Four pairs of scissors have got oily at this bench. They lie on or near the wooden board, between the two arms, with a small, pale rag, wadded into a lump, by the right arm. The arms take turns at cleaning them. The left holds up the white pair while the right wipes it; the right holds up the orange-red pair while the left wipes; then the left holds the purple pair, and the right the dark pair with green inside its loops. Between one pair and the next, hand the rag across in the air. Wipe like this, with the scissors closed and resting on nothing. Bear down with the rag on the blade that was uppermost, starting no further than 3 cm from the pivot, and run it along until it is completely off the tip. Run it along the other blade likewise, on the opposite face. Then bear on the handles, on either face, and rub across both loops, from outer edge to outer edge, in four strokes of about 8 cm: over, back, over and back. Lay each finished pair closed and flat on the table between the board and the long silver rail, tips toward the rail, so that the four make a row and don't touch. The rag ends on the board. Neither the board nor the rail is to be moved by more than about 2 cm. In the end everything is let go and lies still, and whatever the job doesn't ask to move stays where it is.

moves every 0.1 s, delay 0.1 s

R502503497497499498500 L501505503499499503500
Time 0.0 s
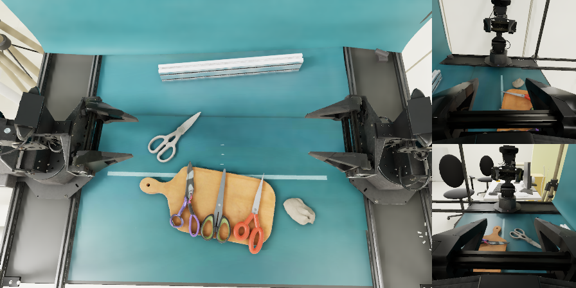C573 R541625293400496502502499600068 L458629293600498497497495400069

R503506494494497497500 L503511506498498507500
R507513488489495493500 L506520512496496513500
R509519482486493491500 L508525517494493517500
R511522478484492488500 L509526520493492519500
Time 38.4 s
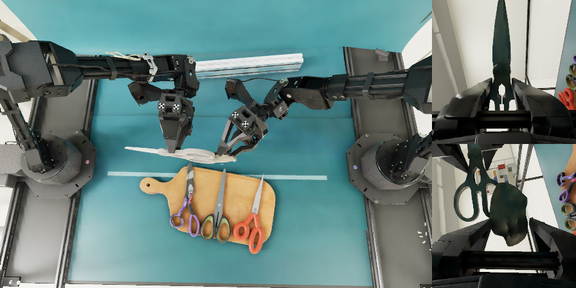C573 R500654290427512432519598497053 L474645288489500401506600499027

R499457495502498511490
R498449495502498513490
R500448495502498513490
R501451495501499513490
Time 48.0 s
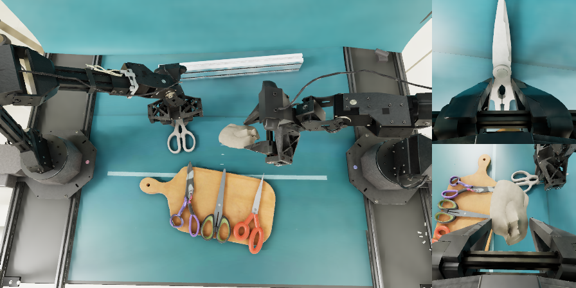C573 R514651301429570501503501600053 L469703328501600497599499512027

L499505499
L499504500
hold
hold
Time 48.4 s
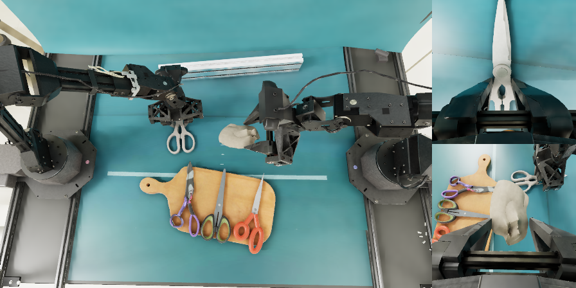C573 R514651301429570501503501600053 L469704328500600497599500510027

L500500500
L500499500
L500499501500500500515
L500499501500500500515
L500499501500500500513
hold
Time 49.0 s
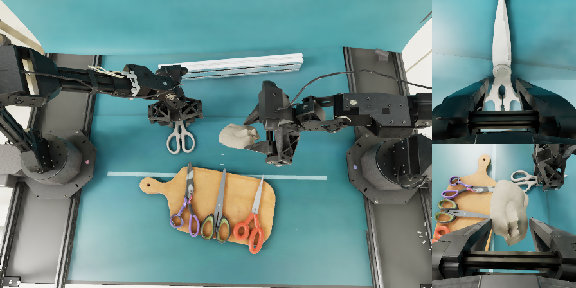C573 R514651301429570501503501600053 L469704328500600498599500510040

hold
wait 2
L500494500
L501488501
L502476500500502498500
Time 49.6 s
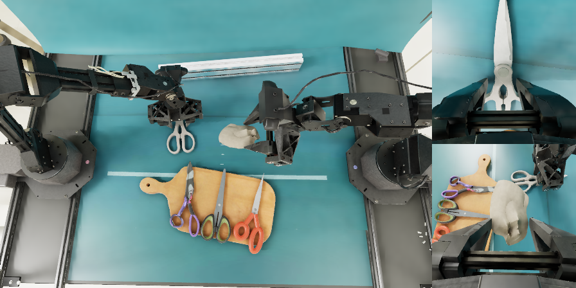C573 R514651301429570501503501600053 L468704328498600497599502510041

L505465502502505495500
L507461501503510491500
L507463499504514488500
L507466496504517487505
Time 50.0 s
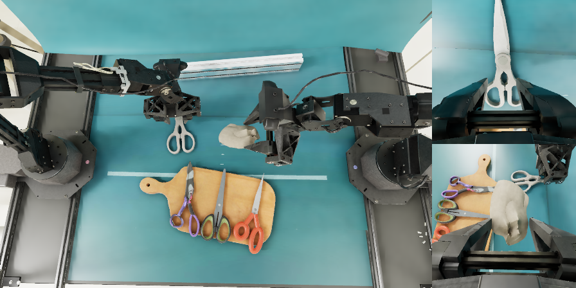C573 R514651301429570501503501600053 L469694328503600498600497501041

L506470493505517488505
L506472491505517488505
L506473490506518488500
L507473490506518488500
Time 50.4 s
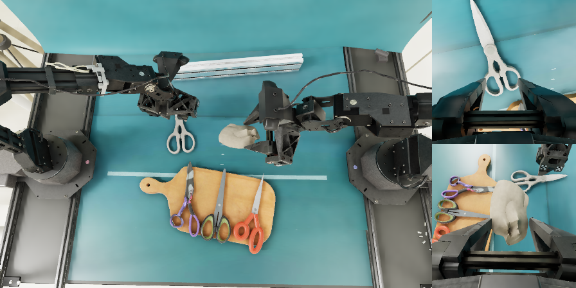C573 R514651301429570501503501600053 L471684326517598502596484478047

L507474489506518489500
L507475488507518489505
L508475488507518489505
L509475487507518489505
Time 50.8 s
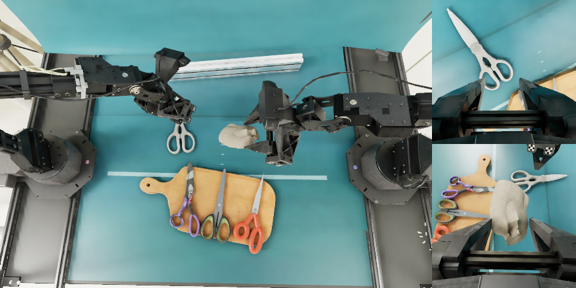C573 R514651301429570501503501600053 L473676322530595504586475455051

L509476487507518490500
L509476487508518490500
L510476486509518490500
L509477486509518490500
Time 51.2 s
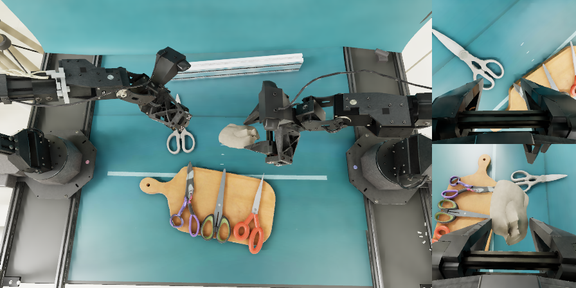C573 R514651301429570501503501600053 L475668318542591505570471434054

L510476486509518489500
R495500500 L510477486509517490506
R490500500 L511477486509517490506
R481500501 L511478485509517490506
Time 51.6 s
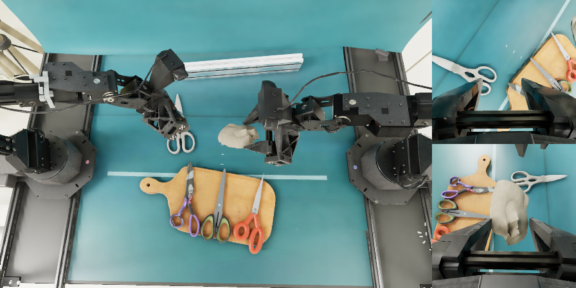C573 R513651301429570502503501600053 L478660313553585504550473418058

R474500500 L512477485510517490500
R476501499 L513477484510517490500
R481501498 L513477483510517490500
R490500498 L515476484510516490500
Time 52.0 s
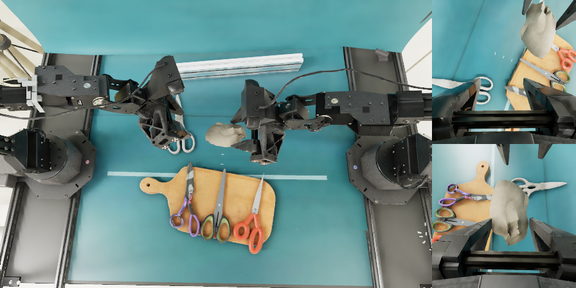C573 R506652302429571502503500600053 L481654308561579502528481406062

R495499499 L515476486510515490500
R498499498 L514479489507511492500
R499500498 L514482491506509493506
R500500498 L514484492505508493506
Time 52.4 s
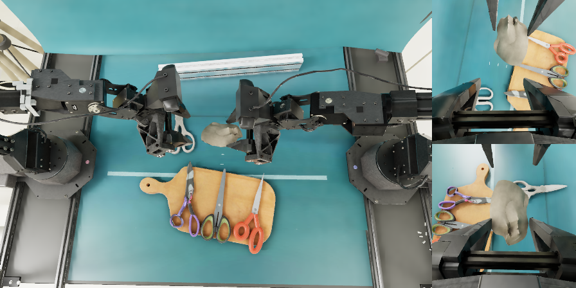C573 R504651302429570502503500600053 L484649304567574499510490401064

R500500498 L513486492505507494500
R500500498 L512488493504506495500
L512490494503505496500
L512491495503505496500
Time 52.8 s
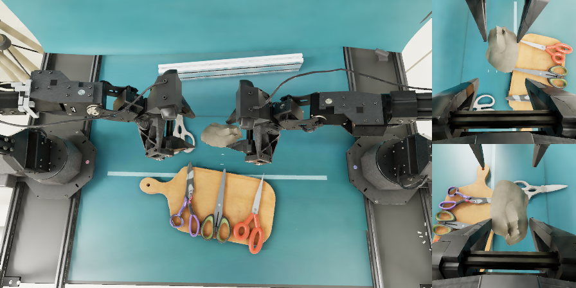C573 R504651302429570502503501600053 L486646301570571498501496400068

L513492496503505496500
L513493495503504496500
L510494497502502497500
L508494498
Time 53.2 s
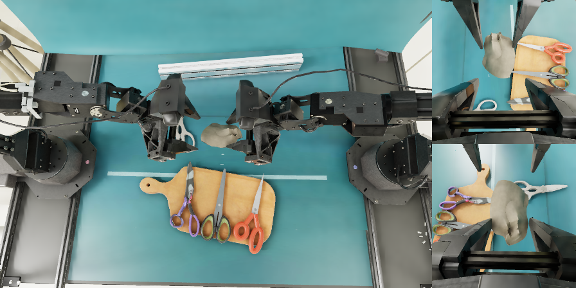C573 R504651302429570502503501600053 L488646300571570497495500400068

L507494499
L506494500
L506494500
L506494500
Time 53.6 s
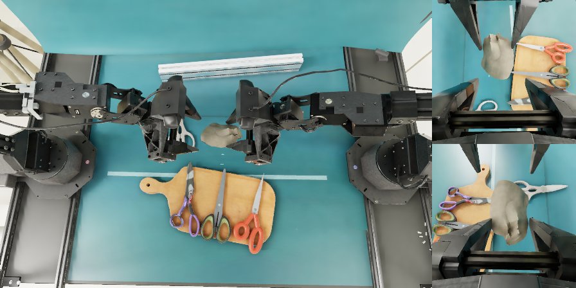C573 R504651302429570502503501600053 L489645300572570497495501400068

L505496499
L503498499
hold
hold
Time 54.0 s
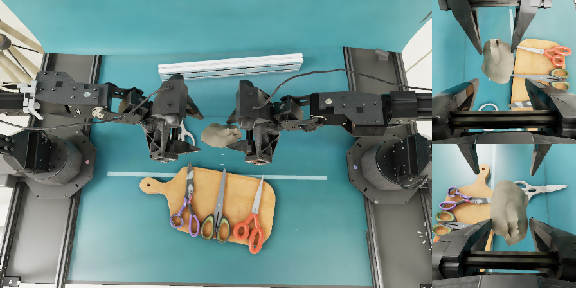C573 R504651302429570502503501600053 L490644300573569497495501400068

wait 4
L507505502
L512510504501501500500
L511509504
L509508504
L509508505
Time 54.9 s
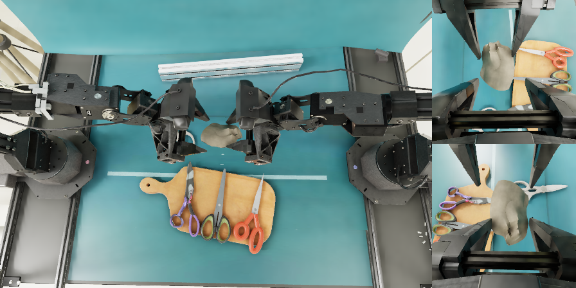C573 R504651302429570502503501600053 L494647299573569496493501400068

L509507505501500501500
L507506506
L505504505
L504504504
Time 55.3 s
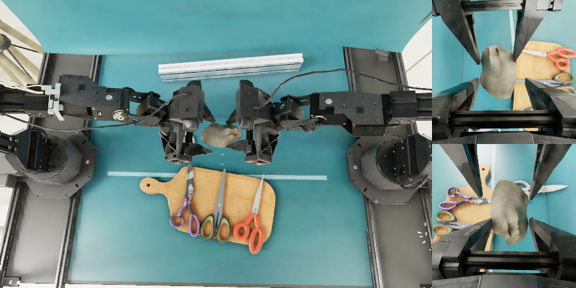C573 R504651302429570502503501600053 L497650300572569496493501400068

L505504504
L505504504
L505503503
L502502503
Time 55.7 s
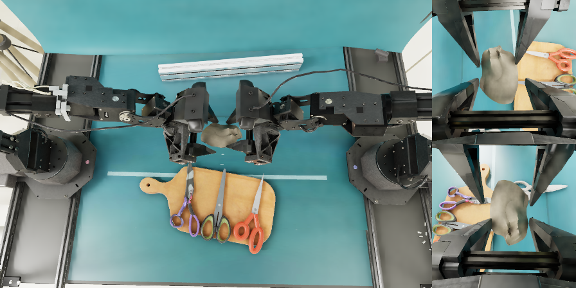C573 R504651302429570502503501600053 L498651300572569496493501400068

L500500503
L500499502
L500499503
L499499503
L499499502
L499500502
hold
L499500501500500500460
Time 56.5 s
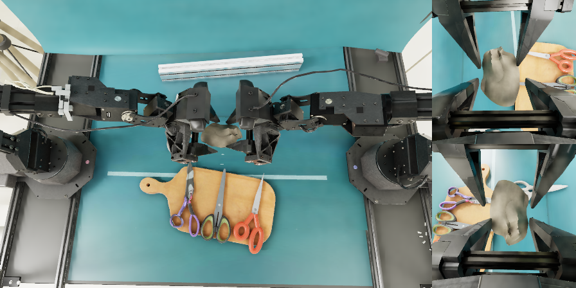C573 R504651302429570502503501600053 L499652301572569496493502400068

L500499501500500500460
L500499500500500500460
L499500500500500500460
L499500500500500500460
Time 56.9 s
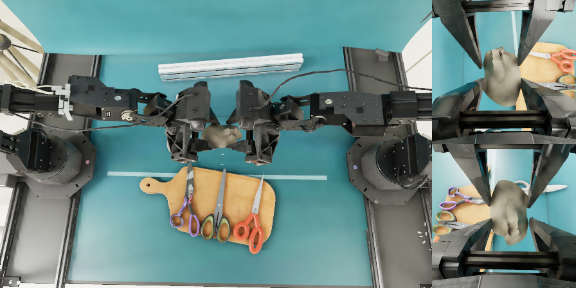C573 R504651302429570502503501600053 L499652301572569496493502400053

L500499500500500500460
hold
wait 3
R499500500500500500514
R500500500500500499511
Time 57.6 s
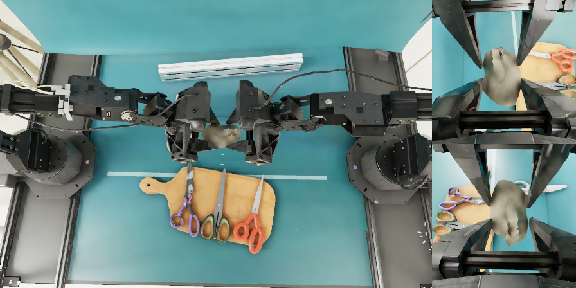C573 R504651302429570502503501600053 L499652301572569496493502400053

R500500500500500500509
hold
hold
hold
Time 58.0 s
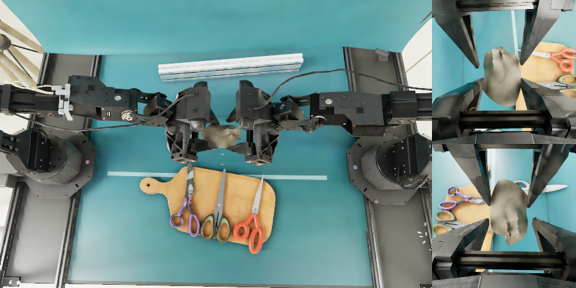C573 R504651302429570502503501600063 L499652301572570496493502400053

R504495500
R509490500
R520488496498502498500 L497499501499497499490
R528489492495503496500 L495498502499495497490
R528502482492504493500 L491498504497491495490
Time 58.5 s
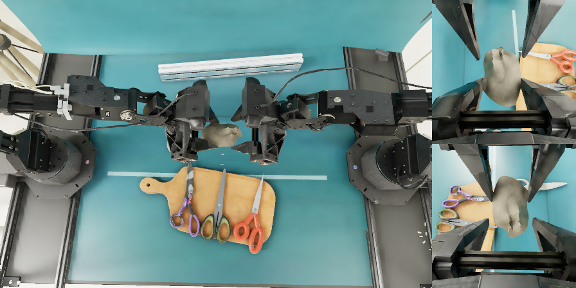C573 R508649301430571501505503600063 L499651302573568498495502400053

R525514473489505490500 L488499504496488495490
R518517474491503491500 L489500504497491496490
R514519472492503489500 L491499505497492495490
R512523472492504487500 L493498506495490494490
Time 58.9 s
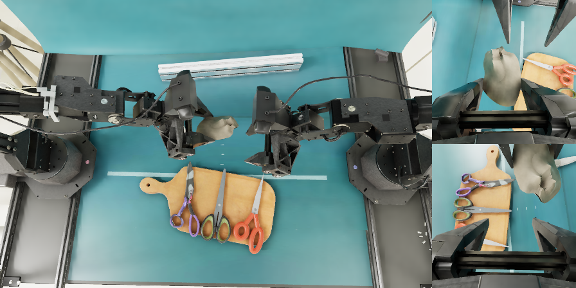C573 R515652293437577497512514598063 L496648304578562505509496401053

R510522474493503488500 L495499506495491494490
R508524472494503488500 L496498507494492493490
R507525472494505486500 L497498508493492492490
R505522475495504488500 L497498509494492494490
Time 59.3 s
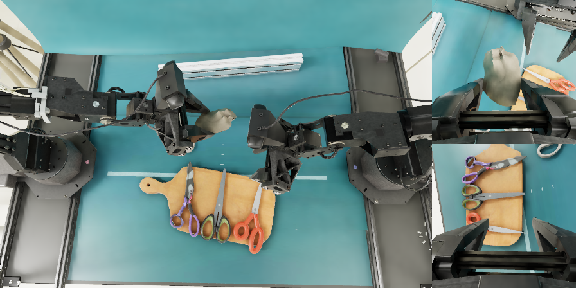C573 R519659284448585492520521596063 L495644307583555509520486403053

R504522474496504488496 L498498510493492494490
R503524473497506486500 L499498510492492493490
R502521476498504488500 L498500509492494494490
R502522476499504488500 L499499510492494493490
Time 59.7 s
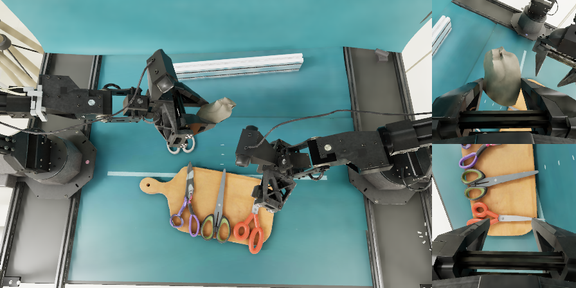C573 R521668275462592490531523592060 L496640310587547513528474408053

R502525475499507486500 L500498511490493492490
R502521478500506488500 L500499509491494493490
R503524478501506488500 L500498510491494493490
R502528478502508486500 L501497511489493491490
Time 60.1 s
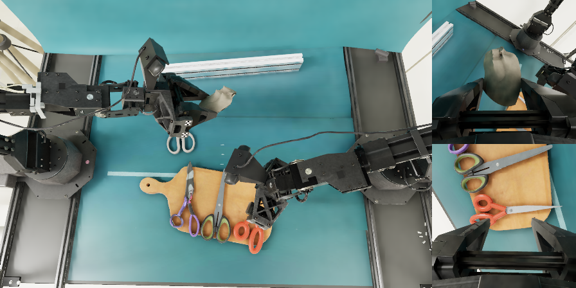C573 R522676267476597491542519589060 L496637314591539515531461413053

R501523483502506489500 L501500510491495493490
R501525484503507489495 L502498510490495492490
R500529485505510487495 L502497512488495491490
R501523489504507490500 L501502509492497494490
